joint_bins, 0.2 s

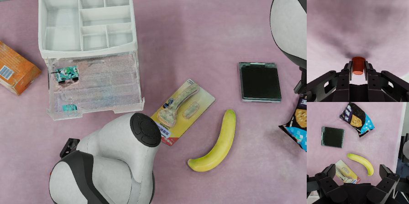R joints 0 -41 0 -154 -1 113 45, 329 -256 309, 0 -1 -100, -100 -1 0, 85. L joints 47 -63 -116 -165 -58 135 40, 253 230 31, 2 64 -77, -100 -3 -6, 22. Camera 5 30 860, 45 -4 -89, -9 -100 0

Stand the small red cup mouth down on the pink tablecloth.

128 128 128 128 128 128 128 255 128 128 128 128 128 128 128 1
